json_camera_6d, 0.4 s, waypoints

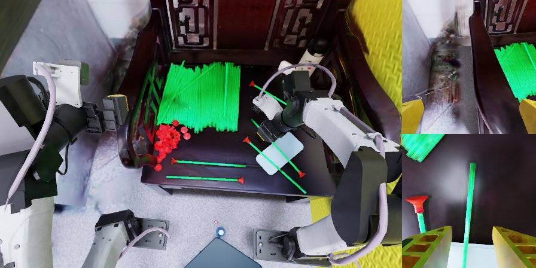R 219 -17 709, -15 20 97, 76 -60 24, 40. L -227 -80 477, 12 -56 82, 99 10 -8, 94. Camera 711, -4 -37 -93
{"right": {"position": [0.219, -0.017, 0.709], "rotation": [-0.634, -0.770, 0.066, 0.759, -0.605, 0.241], "gripper": 0.040}, "left": {"position": [-0.227, -0.080, 0.477], "rotation": [0.040, -0.823, -0.567, 0.992, 0.103, -0.079], "gripper": 0.094}}

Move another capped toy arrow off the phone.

{"right": {"position": [0.225, 0.009, 0.730], "rotation": [-0.585, -0.807, 0.079, 0.804, -0.564, 0.188], "gripper": 0.040}, "left": {"position": [-0.227, -0.080, 0.477], "rotation": [0.040, -0.822, -0.567, 0.992, 0.103, -0.079], "gripper": 0.094}}
